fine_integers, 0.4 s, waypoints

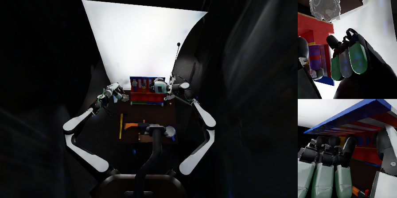R 626 -106 193, 38 5 -92, 9 -100 -1, 42, tips 45 105 70, 47 39 75, 21 76 6, 35 74 -11, 48 72 -25. L 584 178 97, 9 -85 -52, 98 17 -11, 38, tips 31 -102 74, 31 -38 76, 20 -73 13, 36 -71 1, 49 -73 -16. Camera -101 -20 1123, 54 0 -84, 0 -100 1
62635,-10615,19292,-30458,-1347,-6105,4243,4492,10545,6979,4741,3877,7458,2147,7598,559,3465,7353,-1051,4808,7248,-2498,58354,17823,9741,14027,17820,-9144,3764,3084,-10176,7368,3142,-3783,7650,1995,-7303,1337,3578,-7146,133,4892,-7286,-1583

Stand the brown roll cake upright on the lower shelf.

62638,-10609,19297,-30457,-1348,-6109,4951,4494,10531,6977,4741,3892,7455,2147,7598,559,3464,7353,-1051,4808,7248,-2498,60541,17950,7201,10835,19330,-8872,4354,3091,-10100,7355,3143,-3806,7644,1994,-7303,1336,3577,-7145,132,4892,-7285,-1584
